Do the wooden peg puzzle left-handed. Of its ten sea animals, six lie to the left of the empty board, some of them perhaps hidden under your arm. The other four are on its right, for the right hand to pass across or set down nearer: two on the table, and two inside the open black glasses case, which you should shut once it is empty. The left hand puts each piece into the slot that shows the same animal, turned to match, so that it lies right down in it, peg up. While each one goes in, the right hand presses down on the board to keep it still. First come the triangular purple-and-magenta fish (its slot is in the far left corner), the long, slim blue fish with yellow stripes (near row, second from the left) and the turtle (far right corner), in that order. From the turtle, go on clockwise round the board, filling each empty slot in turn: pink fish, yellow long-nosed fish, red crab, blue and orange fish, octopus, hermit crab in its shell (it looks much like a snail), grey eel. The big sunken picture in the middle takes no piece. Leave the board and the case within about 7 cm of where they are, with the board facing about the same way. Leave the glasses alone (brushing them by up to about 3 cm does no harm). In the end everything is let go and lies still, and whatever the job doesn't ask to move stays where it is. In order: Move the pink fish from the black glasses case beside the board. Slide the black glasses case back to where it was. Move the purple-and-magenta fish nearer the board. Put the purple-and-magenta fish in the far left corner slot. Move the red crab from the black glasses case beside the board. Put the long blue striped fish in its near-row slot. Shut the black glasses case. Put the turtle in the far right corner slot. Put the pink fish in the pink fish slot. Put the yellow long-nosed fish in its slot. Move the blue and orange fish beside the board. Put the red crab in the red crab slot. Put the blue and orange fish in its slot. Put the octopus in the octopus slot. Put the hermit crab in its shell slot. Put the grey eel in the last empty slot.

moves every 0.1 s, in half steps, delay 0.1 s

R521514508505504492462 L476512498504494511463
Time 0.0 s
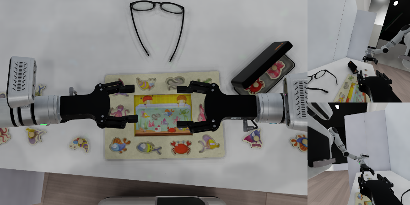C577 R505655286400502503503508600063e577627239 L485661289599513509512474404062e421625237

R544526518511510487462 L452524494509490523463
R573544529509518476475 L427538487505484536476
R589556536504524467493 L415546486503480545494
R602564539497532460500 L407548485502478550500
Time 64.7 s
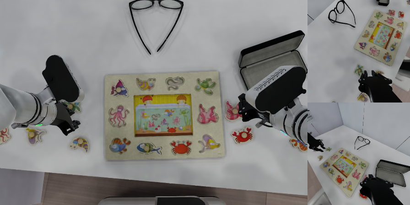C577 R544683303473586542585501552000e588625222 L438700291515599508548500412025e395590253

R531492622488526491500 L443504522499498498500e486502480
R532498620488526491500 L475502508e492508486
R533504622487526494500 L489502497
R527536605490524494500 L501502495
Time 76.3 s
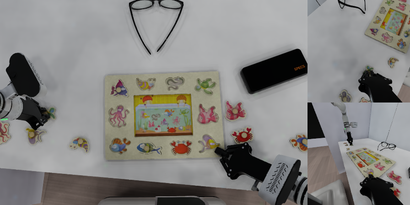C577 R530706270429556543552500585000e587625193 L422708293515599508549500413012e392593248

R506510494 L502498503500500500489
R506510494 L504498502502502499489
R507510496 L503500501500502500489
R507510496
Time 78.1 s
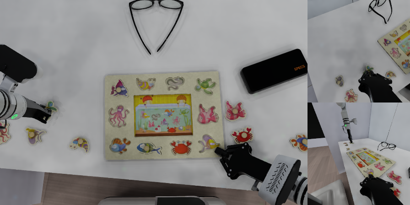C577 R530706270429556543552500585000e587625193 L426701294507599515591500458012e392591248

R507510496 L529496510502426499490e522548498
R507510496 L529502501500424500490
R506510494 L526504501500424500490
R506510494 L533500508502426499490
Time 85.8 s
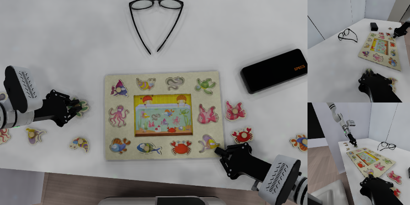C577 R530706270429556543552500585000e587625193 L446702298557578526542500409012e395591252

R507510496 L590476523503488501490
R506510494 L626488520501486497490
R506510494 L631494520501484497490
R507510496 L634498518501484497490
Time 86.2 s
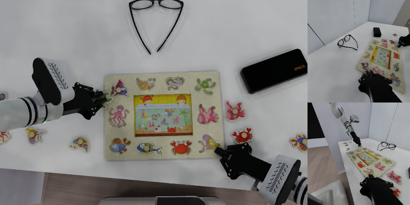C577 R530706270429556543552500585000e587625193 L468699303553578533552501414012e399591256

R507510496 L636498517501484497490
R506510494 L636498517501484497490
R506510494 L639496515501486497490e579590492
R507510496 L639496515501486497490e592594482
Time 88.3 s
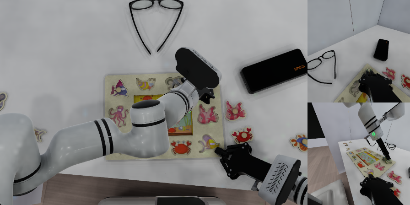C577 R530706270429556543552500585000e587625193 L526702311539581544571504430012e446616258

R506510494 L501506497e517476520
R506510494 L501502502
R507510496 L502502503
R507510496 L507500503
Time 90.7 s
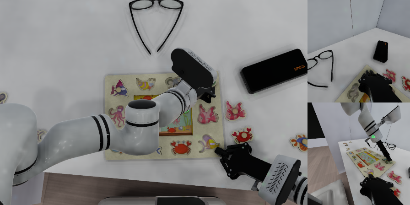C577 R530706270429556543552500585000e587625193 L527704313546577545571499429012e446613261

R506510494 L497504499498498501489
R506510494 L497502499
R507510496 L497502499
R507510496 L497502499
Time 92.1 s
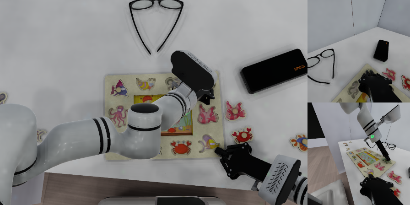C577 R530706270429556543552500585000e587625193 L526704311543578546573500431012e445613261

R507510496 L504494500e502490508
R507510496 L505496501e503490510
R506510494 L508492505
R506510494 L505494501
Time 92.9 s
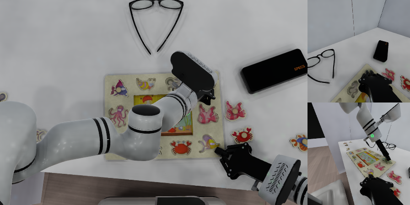C577 R530706270429556543552500585000e587625193 L526703311543577546573500432012e445612262

R507510496
R507510496
R506510494 L501500497496500509490
R506510494 L501500497492498518490
R507510496 L504502500493498516490
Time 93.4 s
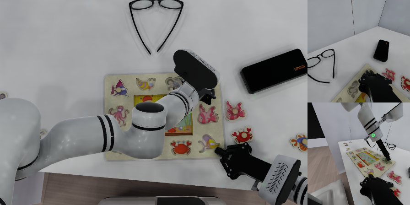C577 R530706270429556543552500585000e587625193 L526703311538581544573503432012e449610263

R507510496 L504504500494500510490
R506510494 L500504500499500505490
R506510494 L500502500
R507510496 L503504501e512490504
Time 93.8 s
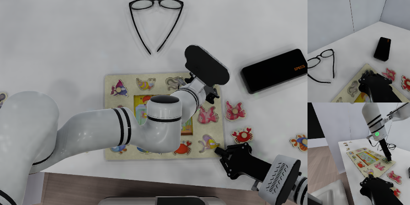C577 R530706270429556543552500585000e587625193 L527703311534584543573505432012e454607265

R507510496 L504504502e515488505
R506510494 L504500502500502500514
R506510494
R506510494
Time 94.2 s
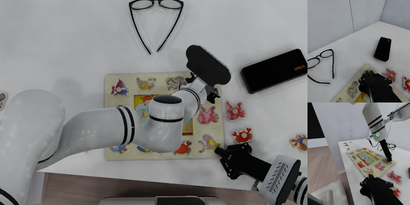C577 R530706270429556543552500585000e587625193 L528704311535584543573504432023e455606265

R506510494 L498502501500500500493
R506510494 L498502501500500500491
R506510494 L496502500500500500494
R506510494 L497502499
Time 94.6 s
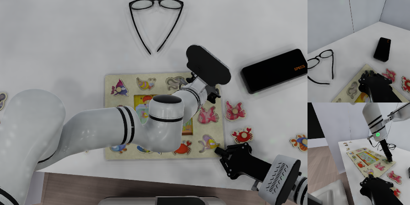C577 R530706270429556543552500585000e587625193 L528704312535584543573504432016e455607265

R506510494
R506510494
R506510494
R506510494 L498500501504500488500
R506510494 L496500500509500476500
R506510494 L493504497507500484500
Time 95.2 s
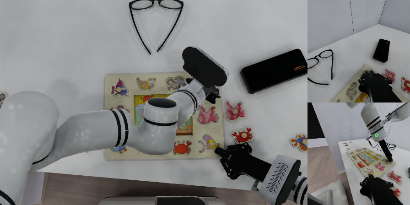C577 R530706270429556543552500585000e587625193 L528704312542579545573500432016e452608264

R506510494 L499504498
R506510494 L506498494
R506510494 L501498495
R506510494 L496498500
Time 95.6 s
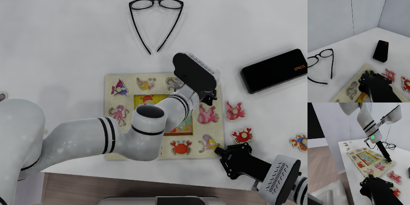C577 R530706270429556543552500585000e587625193 L528704311544577546573500432016e447611263

R506510494 L491500505
R506510494 L497500507
R506510494 L503500505
R506510494 L504498500
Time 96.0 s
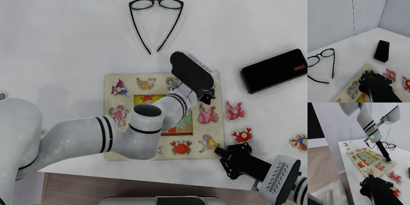C577 R530706270429556543552500585000e587625193 L527704312543577546574499432016e447611263

R506510494 L504498495
R506510494 L504498495
R506510494
R506510494
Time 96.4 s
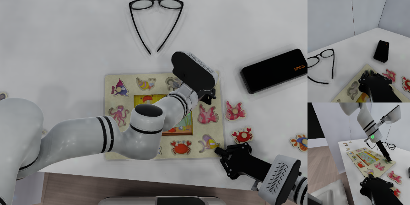C577 R530706270429556543552500585000e587625193 L527704312543577546573499432016e446610264

R506510494
R506510494
R506510494
R506510494
R506510494
R507510496 L503482493498510501509
R506510494 L506462490498518501509
R506510494 L516470467501532502506
R506510494 L526488438500544504500
R506510494 L532498425499542503500
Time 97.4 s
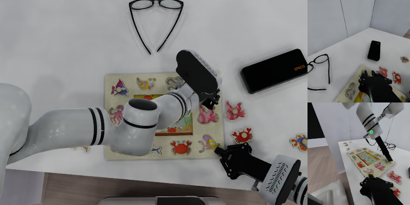C577 R530706270429556543552500585000e586625193 L531700302551579534556499417025e444605267

R506510494 L531496435500536500500e498498501
R506510494 L521500450498526501500e497510495
R507510496 L515502463496512500500
R506510494 L509502480
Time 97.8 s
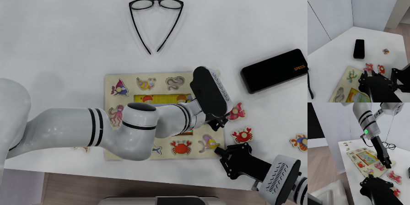C577 R530706270429556543552500585000e586625193 L536699292556579523539499408025e444604268

R506510494 L505500492
R506510494
R506510494
R507510496
R506510494
R506510494
R506510494
R506510494 L517512506
R506510494 L537524511
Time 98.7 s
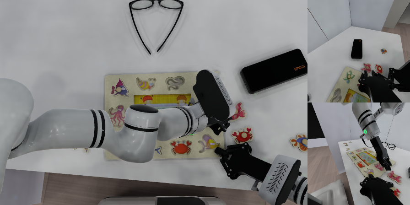C577 R530706270429556543552500585000e586625193 L537700292556580523538500408025e447604268

R506510494 L542526508
R506510494 L537526504e542520477
R506510494 L525520504e526524477
R506510494 L517516497496496498500
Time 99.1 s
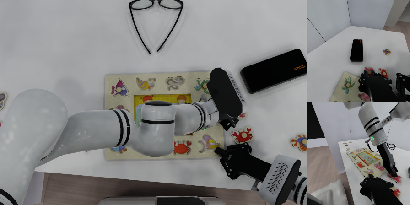C577 R530706270429556543552500585000e586625193 L544706294556580523537501407025e455606265

R506510494 L509508499499498498476
R506510494 L504502500499500498476
R507510496 L502500499500500500488
R506510494 L500500500500498500490
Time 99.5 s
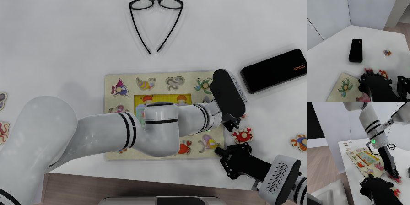C577 R530706270429556543552500585000e586625193 L545707294556579523538500407012e457607264

R506510494 L500500500500500500490
R506510494 L499502498499500498490
R506510494
R506510494
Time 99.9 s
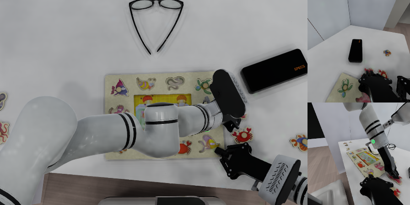C577 R530706270429556543552500585000e586625193 L545707293557579523538499407012e457608264

R506510494
R507510496
R507510496
R506510494
R506510494
R506510494
R506510494 L497482499
R506510494 L496462500
R506510494 L469460500502504499490
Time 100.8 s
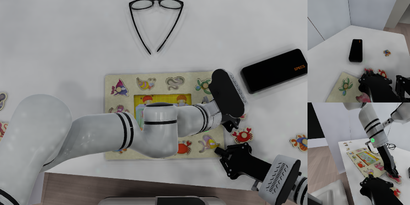C577 R530706270429556543552500585000e586625193 L545703293557579523538499408012e452607265

R506510494 L440468496502508496490
R507510496 L425492498502506496490e407508500
R506510494 L426508497501506497490e418516488
R506510494 L450516495
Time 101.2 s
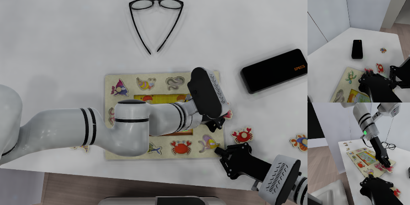C577 R530706270429556543552500585000e586625193 L531701292559578520532500405012e439607266

R506510494 L471516499
R506510494 L490508494
R506510494
R506510494 L504498500
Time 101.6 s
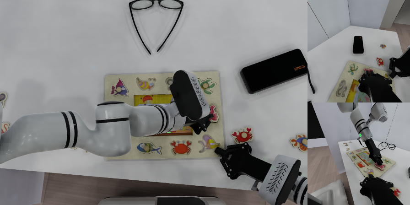C577 R530706270429556543552500585000e586625193 L527703292560578520533499406012e434608265

R506510494 L506498499
R506510494 L504498500
R506510494 L503498498
R506510494
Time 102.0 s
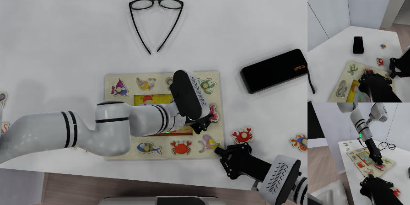C577 R530706270429556543552500585000e586625193 L527703292560578520533499406012e434609265

R506510494
R506510494 L502502499509500507490
R506510494 L499504498517500513490
R506510494 L500506493513500511490
R507510496 L498506497507500508490
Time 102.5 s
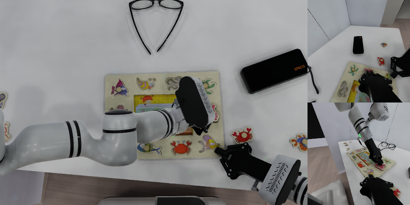C577 R530706270429556543552500585000e586625193 L527703292556579526532508406012e434612262

R506510494 L500504500
R506510494 L500504500
R506510494 L502502499
R506510494 L503500498
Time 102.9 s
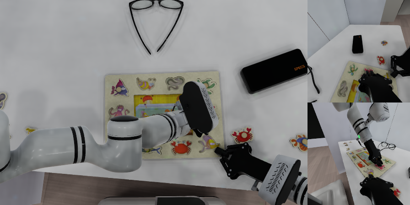C577 R530706270429556543552500585000e586625193 L527704291554580527531511406012e435614260

R506510494 L503502498499498498514
R506510494 L500502500499498498505
R506510494
R506510494
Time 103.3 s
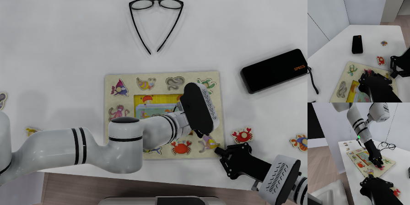C577 R530706270429556543552500585000e587625193 L528704291554580527532511406017e435614260

R506510494
R506510494
R506510494
R506510494
R506510494
R506510494
R506488499498496497500 L488478500493484500509
R507466503498494497500 L475458501487466501509
R504466542499490494500 L430472504485448502506
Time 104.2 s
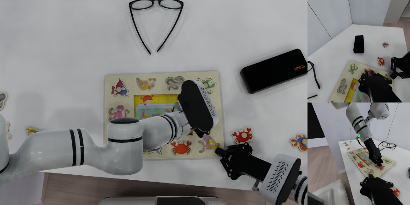C577 R530703270429557541551501586000e589624197 L526700291551581530544505410024e433616257

R500480574498486492500 L388496504483434503500
R497486604502482492500 L365508504484424507500
R496494607499482491500 L372504504487420510500
R494500599500484493500 L383504500488420507500
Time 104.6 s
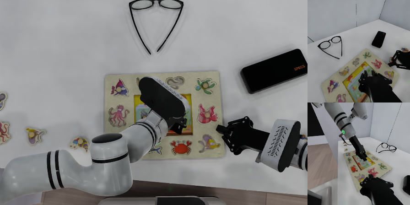C577 R530701288429562533543501590000e594623213 L500699293527586543585500447025e427622248

R491506587501484495500 L389502497487420505500
R489514556499490498500 L389502497486420504500e510510485
R486514539 L394502494485422502500e509502499
R492516514 L394500486485424502500
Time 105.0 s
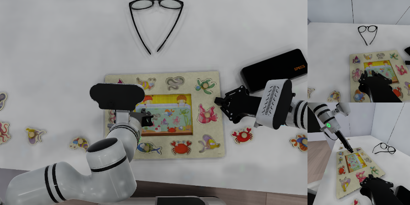C577 R530704300429564529537499593000e591623231 L479700293502591542600499498025e428626241

R491508505 L396500474486420499500
R495508499 L394502463486420497500
R497510499 L391502462487420494500e473498490
R499508498 L384502462489420493500e455492492
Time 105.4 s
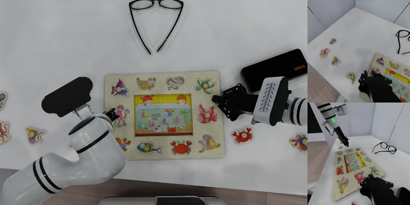C577 R529706302428563529536500593000e588624234 L454700287481595525578499562025e427628236

R502508496 L376500467489422493500
R504508495 L383500465490430492500
R504508495 L392502464493438492500
R504508495 L419504474497456495500e448482482
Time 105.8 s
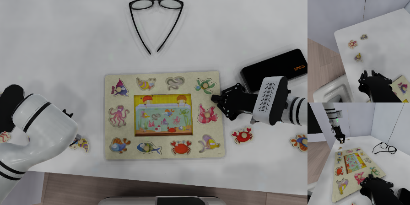C577 R529706302427563529537500593000e587624235 L430700280479597508536500593025e418626233

R504508495 L441504484498472497500e454480493
R504508495 L470502497499490498500
R504508495 L490500499
R504508495
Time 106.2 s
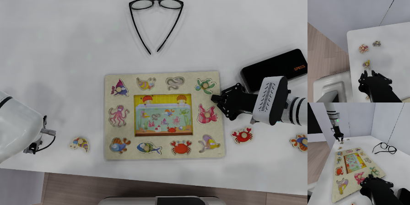C577 R529706302427563529537500593000e587624235 L423701278479598505524500597025e412624231

R504508495
R504508495
R504508495
R504508495
R504508495
R504508495
R504508495 L479510503499500503500
R504508495 L458520508501500506500
R504508495 L454526509501500506500
R504508495 L465528507501500506500
